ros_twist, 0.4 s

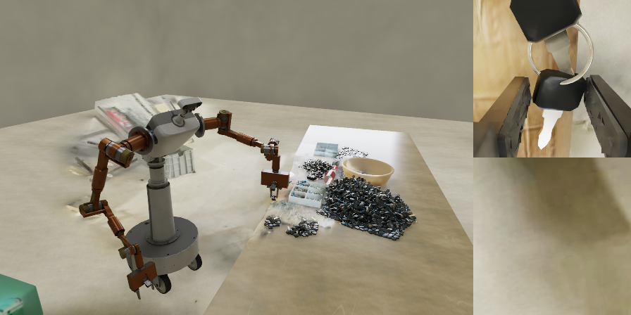R 412 -442 -475, 16 -1 -99, 1 -100 1, 84. L 836 202 12, -1 0 -100, -94 -33 1, 26. Base. Camera 1673 -1211 844, -58 74 -34, 78 62 0

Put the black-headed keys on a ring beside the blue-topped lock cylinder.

right_twist: {linear: {x: 0.000, y: 0.000, z: 0.000}, angular: {x: 0.00, y: 0.00, z: 0.00}}
right_gripper: {position: 0.084}
left_twist: {linear: {x: 0.001, y: 0.004, z: 0.006}, angular: {x: 0.01, y: 0.00, z: 0.00}}
left_gripper: {position: 0.023}
cmd_vel: {linear: {x: 0.000, y: 0.000}, angular: {z: 0.000}}
